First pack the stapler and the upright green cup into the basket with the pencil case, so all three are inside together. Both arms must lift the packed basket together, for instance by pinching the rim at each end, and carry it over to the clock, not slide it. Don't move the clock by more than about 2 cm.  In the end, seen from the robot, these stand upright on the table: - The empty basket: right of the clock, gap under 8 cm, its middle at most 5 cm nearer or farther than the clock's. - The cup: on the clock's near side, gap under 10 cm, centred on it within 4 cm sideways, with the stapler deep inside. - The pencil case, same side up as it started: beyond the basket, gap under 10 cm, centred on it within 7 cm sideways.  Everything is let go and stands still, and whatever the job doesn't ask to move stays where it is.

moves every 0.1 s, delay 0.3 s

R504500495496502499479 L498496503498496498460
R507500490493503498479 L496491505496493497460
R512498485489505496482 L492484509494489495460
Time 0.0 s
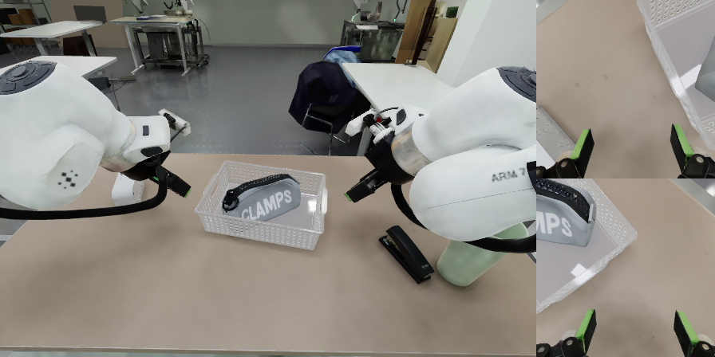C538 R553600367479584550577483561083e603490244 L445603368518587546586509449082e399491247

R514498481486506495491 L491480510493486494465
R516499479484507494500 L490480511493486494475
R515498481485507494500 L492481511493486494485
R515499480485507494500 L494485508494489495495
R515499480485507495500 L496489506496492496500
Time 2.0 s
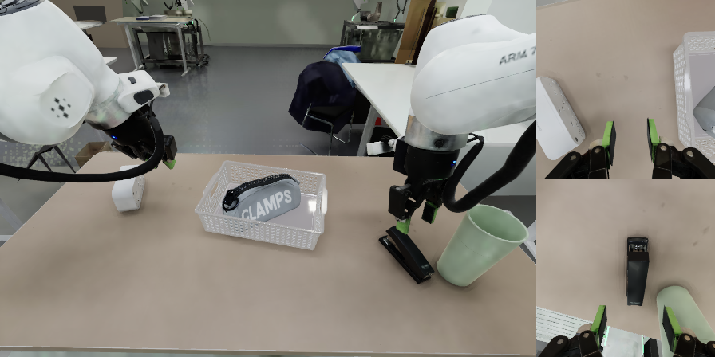C538 R575601337509597478593500538062e602490246 L439592375517591538598490481036e399491246

hold
hold
hold
hold
R501513500
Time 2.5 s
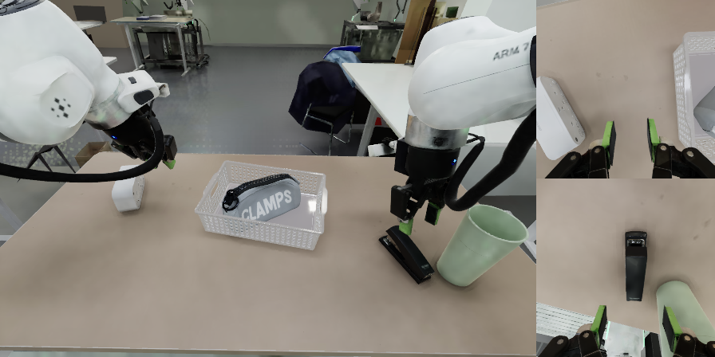C538 R575601336510597476593500537062e601490249 L439592375517591538598490481036e399491246

R501528500
R501539501
R500538502
R499527502
R499520501
R500509501501500500460
R500503501500500500460
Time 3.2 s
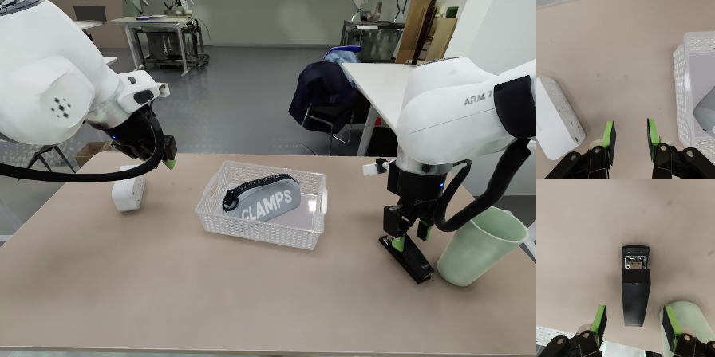C538 R576616336510596475593500537062e600490254 L439592375517591538598490481036e399491246

R500500501500500500460
R500500500500500500460
R500500500500500500460
R500501500500500500468
R500501500500500500473
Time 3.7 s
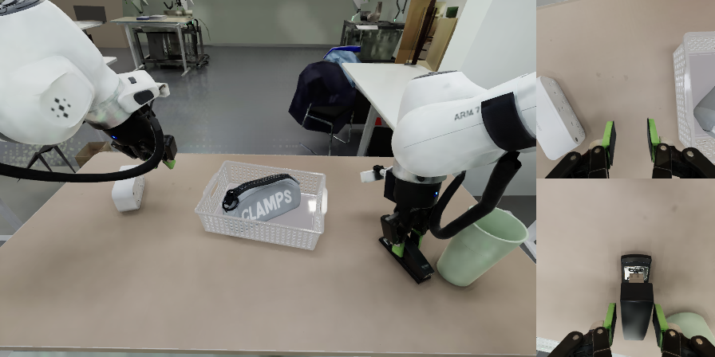C538 R576618336510596476593500537032e600490256 L439592375517591538598490481036e399491246

R500501500500500500473
R500501500500500500473
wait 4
R500492500
R500483500
R500469500
R500461500
R500468499
R500478499
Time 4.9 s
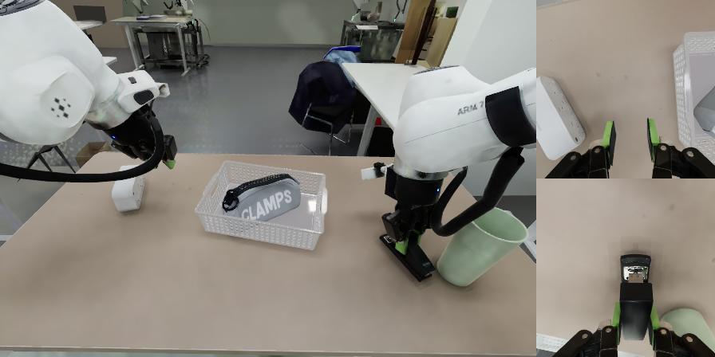C538 R576613337510597476593499537027e600490254 L439592375517591538598490481036e399491246

R500491499
R499495500
R499497499
R499497499
R500497499
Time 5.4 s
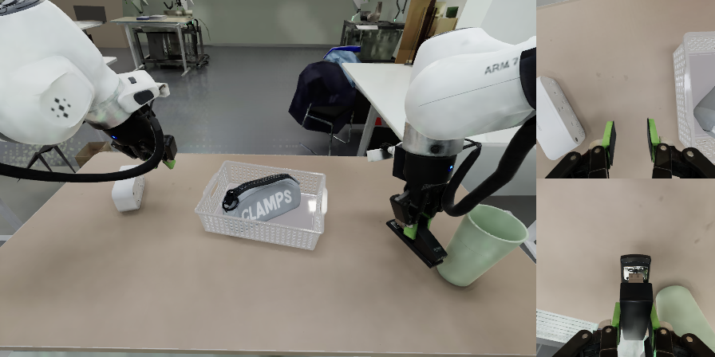C538 R576604337510597476593499537027e601490249 L439592375517591538598490481036e399491246

R500497499
R500498500
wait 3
R490496504500505500490
R481493507500510500490
R471490511500513500490
R468490511500515500490
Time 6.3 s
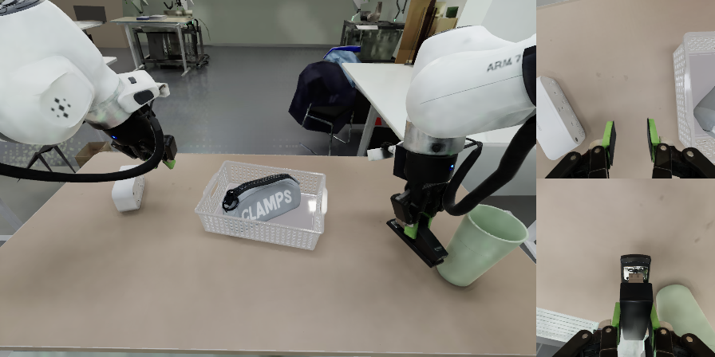C538 R575603337509597476594500534027e601490250 L439592375517591538598490481036e399491246

R475492509500511500490
R476492508499511500490
R472492510499515500490
R474492510500512500490
R475492510500511499490
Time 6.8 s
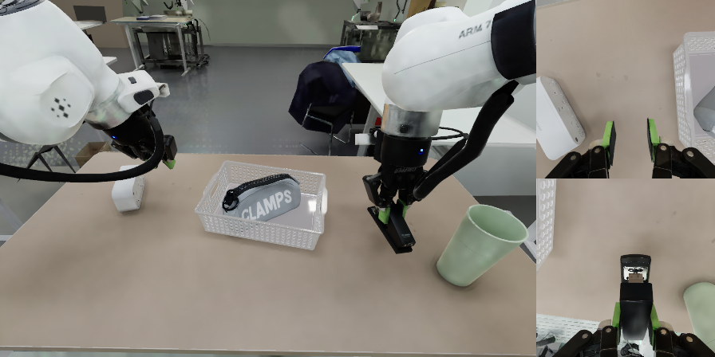C538 R561598342503597474599500512027e599490255 L439592375517591538598490481036e399491246

R473491509500514499490
R475491509500511500490
R474492509500511500490
R473491511500515500490
R474492510500512500490
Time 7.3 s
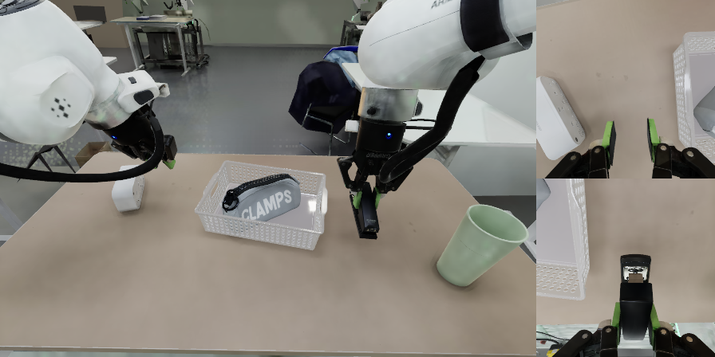C538 R547594347497597474599500489027e596491261 L439592375517591538598490481036e399491246

R474494510500510500490
R472493511500512500490
R466491513500512500490
R466494512499514499490
R468497513499517499490
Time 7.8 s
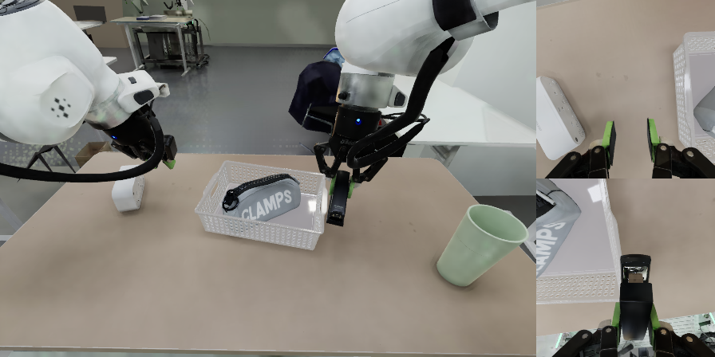C538 R534589352491597476594501466027e594492266 L439592375517591538598490481036e399491246

R479498509500511500490
R482502506501511500490
R482505507501517500490
R480512507501519500490
R485517505500518500490
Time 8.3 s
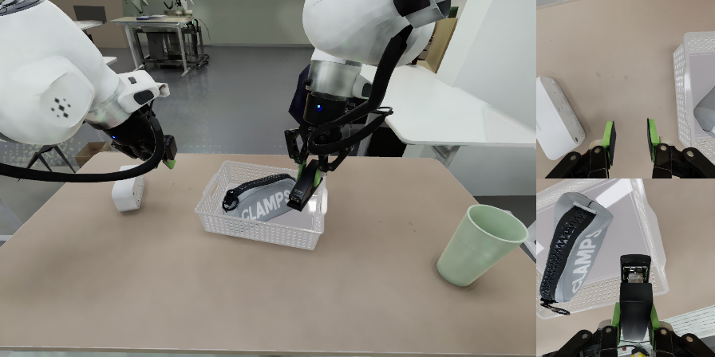C538 R520587357486596478583499445027e590495273 L439592375517591538598490481036e399491246

R494527503500519500490
R498533501501519500490
R500524499501511500490
R499522500501506501490
R499522502500505501490
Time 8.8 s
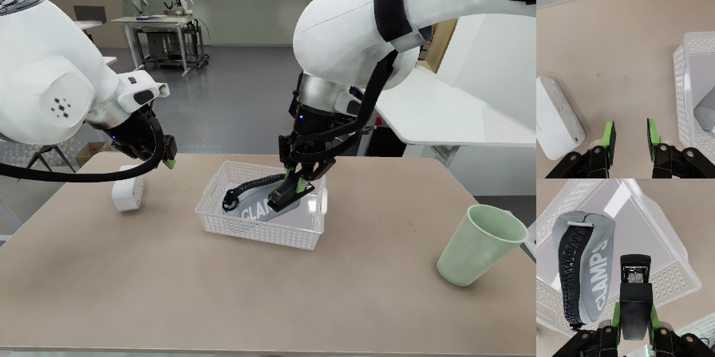C538 R515598359480597484559499420027e589495275 L439592375517591538598490481036e399491246

R500530501500505500490
R498522500500504500490
R498512500
R500511500
R500514500
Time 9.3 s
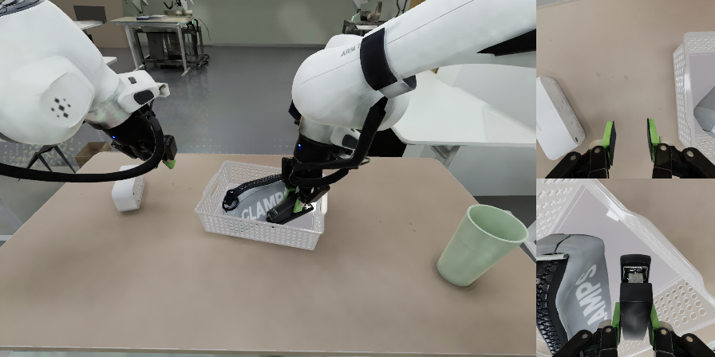C538 R514610359478596486552499415027e588496277 L439592375517591538598490481036e399491246

R499511501
R499506501
R500505500
R500507500
R500509500
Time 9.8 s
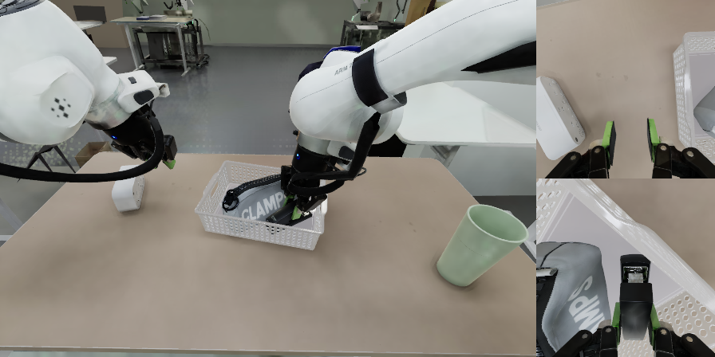C538 R514614359478596486551499414027e587498279 L439592375517591538598490481036e399491246

R499509501
R499505500
R499502500501500500519
R499500500501500500519
R500500500501500500519
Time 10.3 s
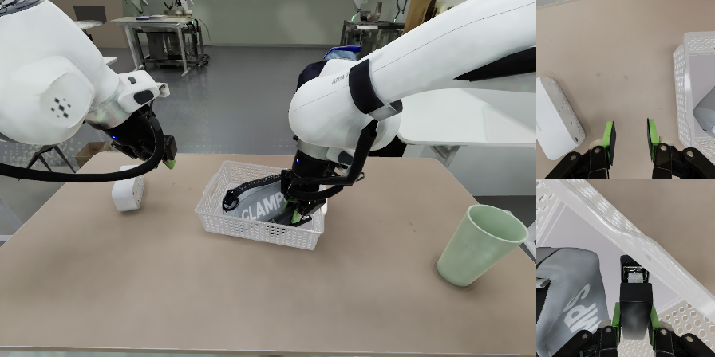C538 R514618359478596486551499414027e587498280 L439592375517591538598490481036e399491246

R501501500500500500512
hold
hold
hold
hold
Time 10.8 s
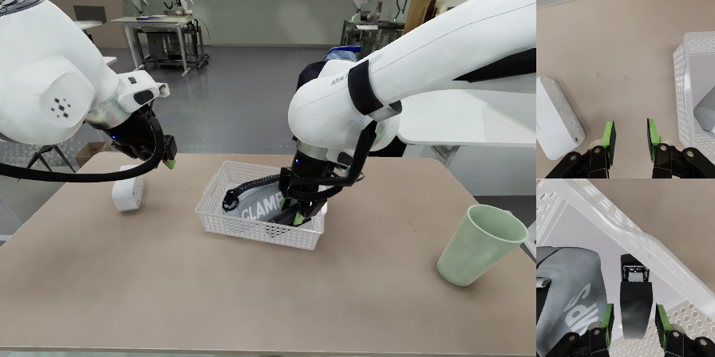C538 R514618359478597486552500414046e587498279 L439592375517591538598490481036e399491246

R500485500
R500471500
R508454496501499498492
R517451493503498497492
R527466489503498497494
R531482486502499498500
R534493487501499498500
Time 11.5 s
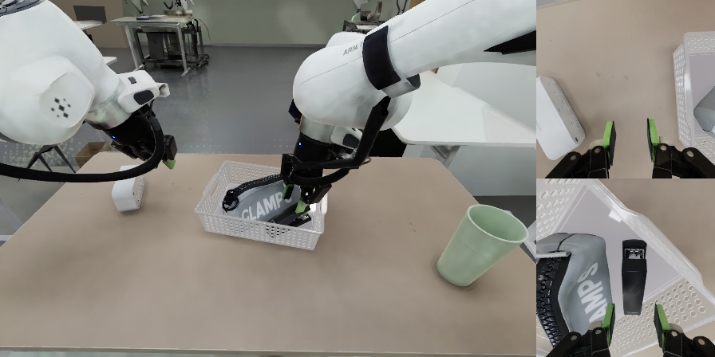C538 R517602358479597488553501415037e590495272 L439592375517591538598490481036e399491246

R522493492
R523490490501499499500
R527491489501498499500
R536490486501499498500
R524491490
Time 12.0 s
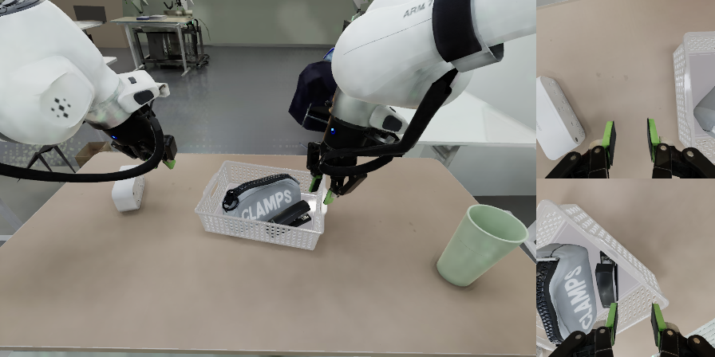C538 R530595353482598491555502416037e596491259 L439592375517591538598490481036e399491246

R522493490501499499500
R527493489502498498500
R537489486502499498500
R524491488
R522494490501499499500
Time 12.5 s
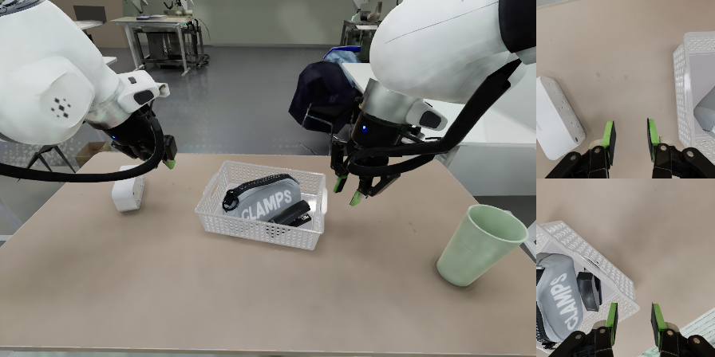C538 R544591348484598492557503418037e600490248 L439592375517591538598490481036e399491246

R527494490501498498500
R536489486502498498500
R525490489
R523494490501499498500
R527493490501499498500
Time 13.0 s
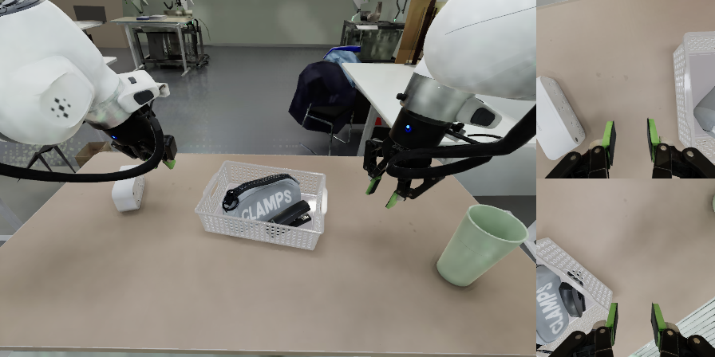C538 R559586342486599495558504419037e605491236 L439592375517591538598490481036e399491246

R536489486502499498500
R525491488
R522494489501499498500
R527493490501499498500
R536489486502499498500
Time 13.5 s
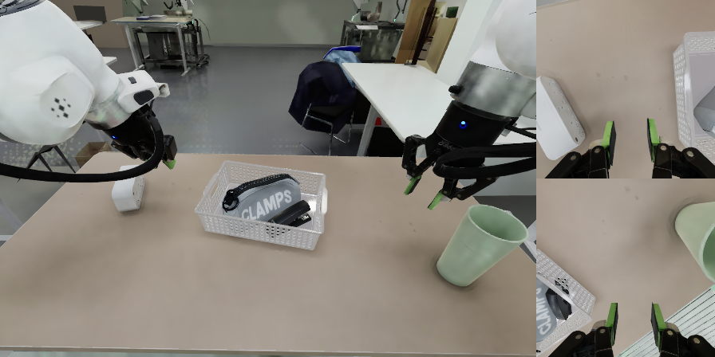C538 R572581337488599498560506420037e608494224 L439592375517591538598490481036e399491246

R525492488
R522494490
R527494490500499499500
R536489486501499499500
R525492488
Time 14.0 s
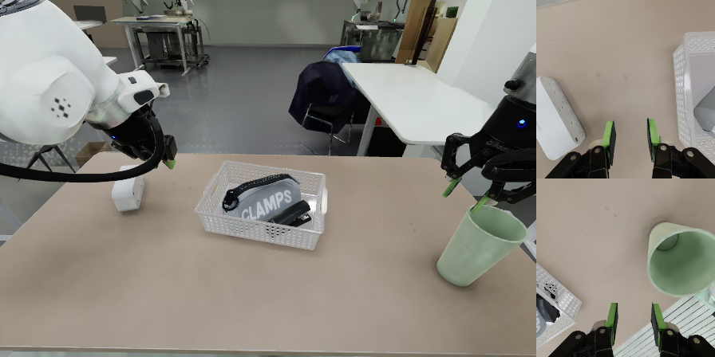C538 R584578332490600500561506421037e610498214 L439592375517591538598490481036e399491246

R522496490501499498500
R523498492501498498500
R526496489
R520496490501499499500
R516498493
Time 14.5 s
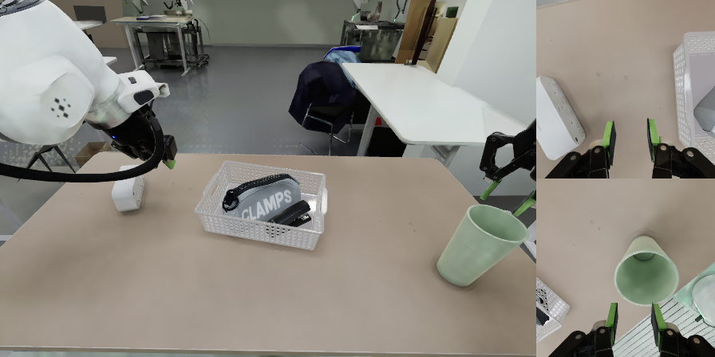C538 R598575327492600502563506423037e610501207 L439592375517591538598490481036e399491246

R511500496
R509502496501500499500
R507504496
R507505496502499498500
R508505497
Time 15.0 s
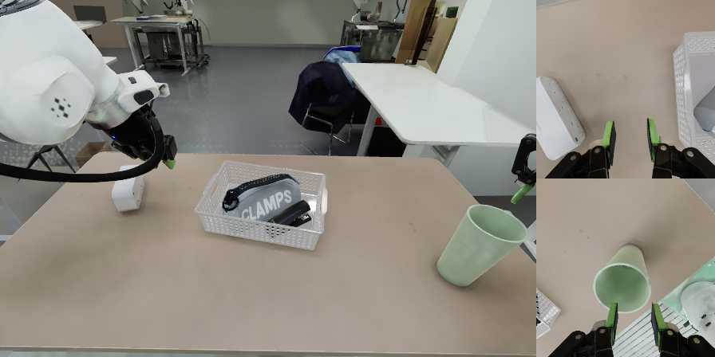C538 R605574324493600503564507424037e610504203 L439592375517591538598490481036e399491246

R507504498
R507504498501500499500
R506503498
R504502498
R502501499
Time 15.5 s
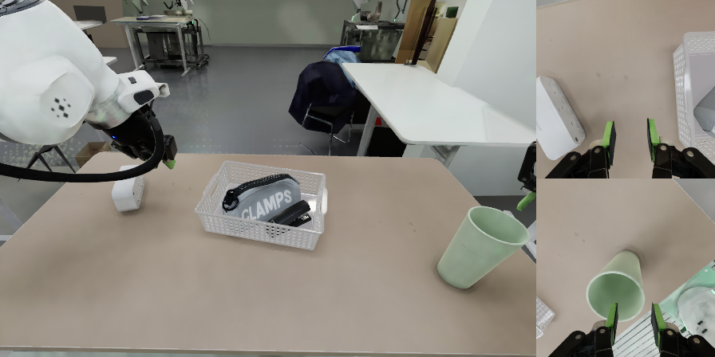C538 R608576323494600505565507425037e610505200 L439592375517591538598490481036e399491246

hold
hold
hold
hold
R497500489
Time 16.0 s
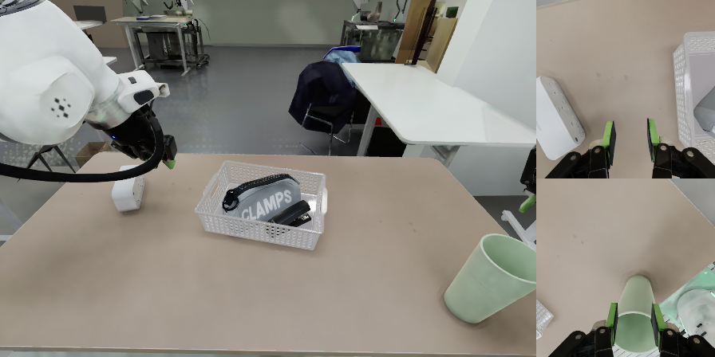C538 R608576323495600505565508425037e610506199 L439592375517591538598490481036e399491246

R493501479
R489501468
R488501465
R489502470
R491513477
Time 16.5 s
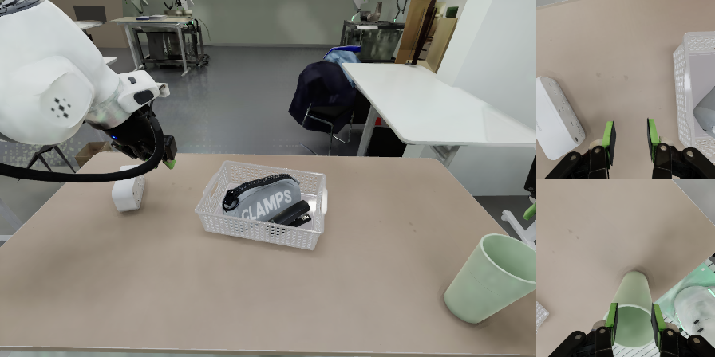C538 R606577316495600505565507425037e609511194 L439592375517591538598490481036e399491246

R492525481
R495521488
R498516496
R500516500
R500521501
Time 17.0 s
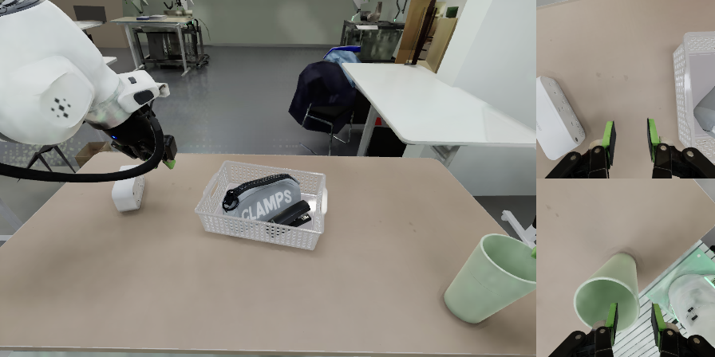C538 R602584304495600505565507425037e609523183 L439592375517591538598490481036e399491246

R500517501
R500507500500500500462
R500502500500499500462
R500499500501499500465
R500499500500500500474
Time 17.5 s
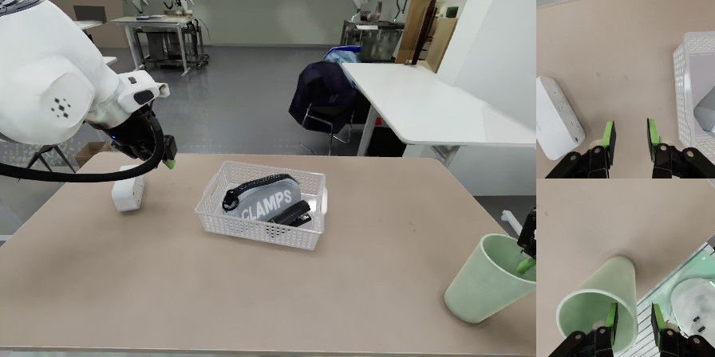C538 R602592304495600505565507424035e609525181 L439592375517591538598490481036e399491246

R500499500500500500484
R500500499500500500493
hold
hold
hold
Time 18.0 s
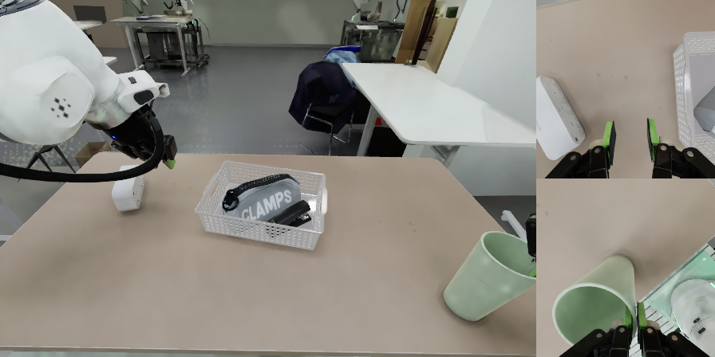C538 R602591304495600506566507425005e609525181 L439592375517591538598490481036e399491246

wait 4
R500491500
R500482500
R500470501
R499465500
R498471501
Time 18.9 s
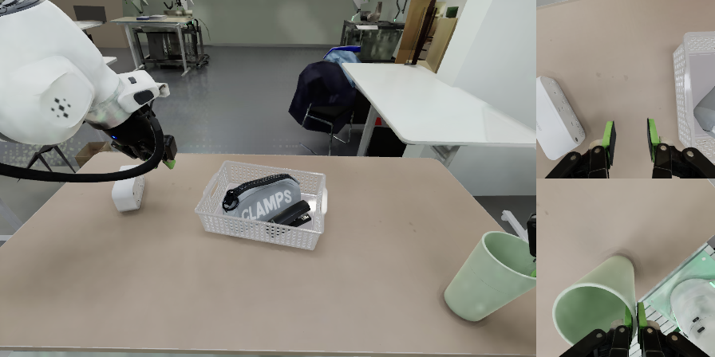C538 R602588304495600506566507425004e608525181 L439592375517591538598490481036e399491246

R498479501
R498492501
R498497501
R498499501
R499499501
